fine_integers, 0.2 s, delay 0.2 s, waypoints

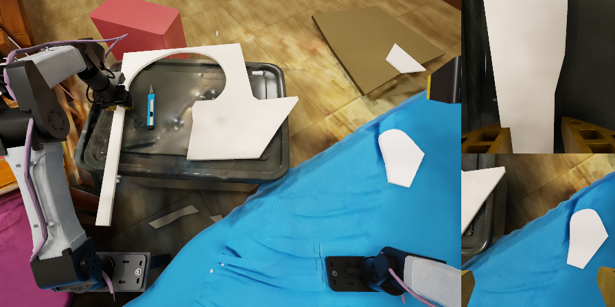R 278 -351 814, 47 2 -88, 2 -100 -2, 94. L 507 404 463, 11 1 -99, 12 -99 1, 34. Camera 56 13 1059, 41 0 -91, 1 -100 0
27778,-35073,81369,-30253,-200,-7622,9438,50717,40369,46282,-31298,-1920,-1782,3358

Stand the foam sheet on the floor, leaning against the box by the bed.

27775,-35070,81375,-30251,-205,-7624,9440,50781,40528,49673,-31214,-1902,-2088,0
